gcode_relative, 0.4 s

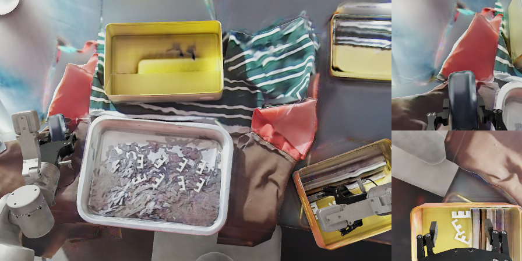R 214 -215 101, -17 37 -91, 91 41 0, 69. L 336 428 82, 68 17 -71, 26 -96 2, 40. Camera 186 86 1000, 21 2 -98, 8 -100 0

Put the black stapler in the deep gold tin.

T1 G91 G1 X0.0 Y0.0 Z0.0 A0.0 B0.0 C0.0 S70.0
T2 G91 G1 X18.3 Y-13.0 Z5.1 A0.7 B-1.7 C-2.8 S29.2
